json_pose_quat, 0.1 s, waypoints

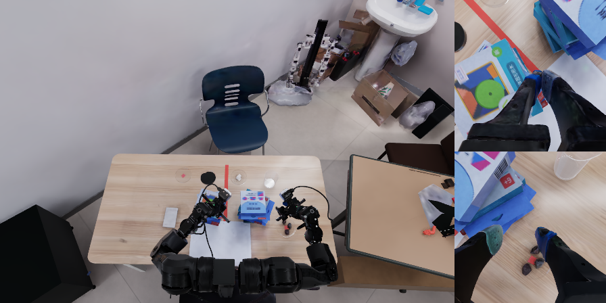R 321 -235 171, 45 41 -79, 59 -80 -8, 36. L 311 24 191, 40 -41 -82, -71 -70 0, 0. Camera -87 3 1370, 50 1 -86, 1 -100 0
{"right": {"position": [0.321, -0.235, 0.171], "rotation": [0.137, -0.902, -0.285, -0.293], "gripper": 0.036}, "left": {"position": [0.311, 0.024, 0.191], "rotation": [0.117, 0.881, -0.367, 0.276], "gripper": 0.000}}

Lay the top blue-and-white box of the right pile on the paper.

{"right": {"position": [0.346, -0.198, 0.190], "rotation": [0.154, -0.891, -0.335, -0.266], "gripper": 0.037}, "left": {"position": [0.343, -0.023, 0.189], "rotation": [0.116, 0.876, -0.391, 0.258]}}
